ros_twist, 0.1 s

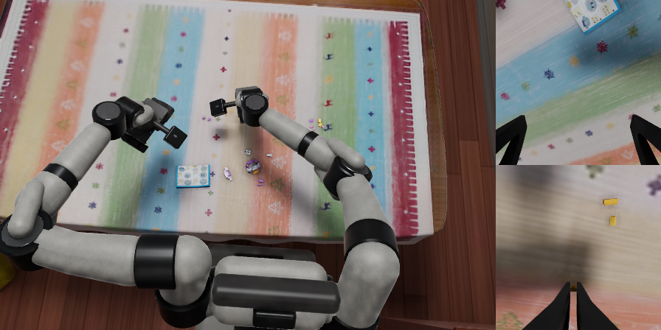R 515 64 46, 6 3 -100, 98 20 7, 5. L 388 306 184, 0 0 -100, -88 48 0, 89. Camera -4 39 1221, 29 1 -96, 5 -100 0

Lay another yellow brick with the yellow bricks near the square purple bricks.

right_twist: {linear: {x: 0.015, y: 0.083, z: -0.014}, angular: {x: -0.05, y: -0.12, z: 0.03}}
right_gripper: {position: 0.000}
left_twist: {linear: {x: 0.000, y: 0.000, z: 0.000}, angular: {x: 0.00, y: 0.00, z: 0.00}}
left_gripper: {position: 0.090}
